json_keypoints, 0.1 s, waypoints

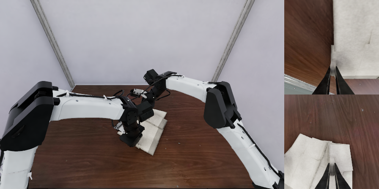R 412 10 72, 1 54 -84, 99 -15 -8, 11. L 216 41 32, 1 -9 -100, 81 -58 6, 11. Camera -79 6 575, 77 0 -63, 0 -100 0
{"right": {"points": [409.9, -54.3, 173.1, 396.4, 12.2, 72.9, 426.8, 7.6, 70.5]}, "left": {"points": [215.4, 51.6, 151.4, 228.9, 31.4, 32.9, 203.5, 49.6, 31.0]}}

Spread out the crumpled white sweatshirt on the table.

{"right": {"points": [401.1, -103.3, 213.8, 387.2, -30.9, 118.6, 405.3, -37.4, 113.1]}, "left": {"points": [200.4, 57.5, 155.1, 206.0, 38.6, 36.3, 192.2, 53.0, 35.1]}}
